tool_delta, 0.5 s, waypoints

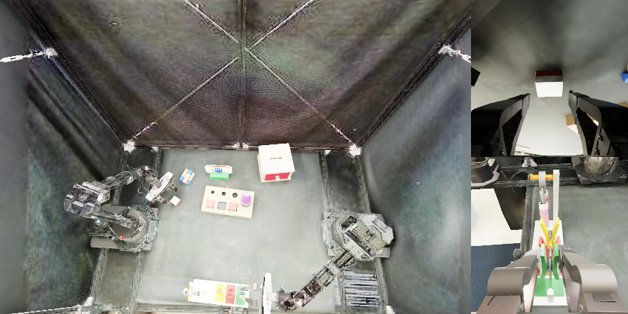R 16 1088 -19, -87 48 7, 9 3 100, 19. L -306 1202 377, 40 88 -27, 59 -2 81, 46. Camera 1239, -1 90 44, 100 1 0

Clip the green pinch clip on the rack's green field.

R486500508499499499481 L500500500500500500501
